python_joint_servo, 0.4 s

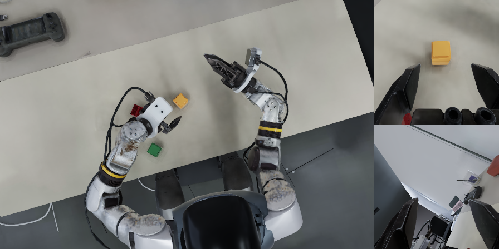R joints -38 -6 -30 20 58 56 40, 385 -69 183, 61 72 34, 50 0 -87, 61. L joints -37 45 -21 -23 -34 65 -30, 298 52 72, 38 -64 -67, -85 -53 2, 62. Camera 158 26 960, 10 -1 -99, -20 -98 -1
right.servo_j([-0.671, -0.110, -0.531, 0.355, 1.014, 0.977, 0.695])
right.gripper.move(0.061)
left.servo_j([-0.638, 0.782, -0.373, -0.410, -0.598, 1.135, -0.516])
left.gripper.move(0.062)

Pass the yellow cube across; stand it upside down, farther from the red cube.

right.gripper.move(0.062)
left.servo_j([-0.632, 0.780, -0.361, -0.402, -0.592, 1.140, -0.516])
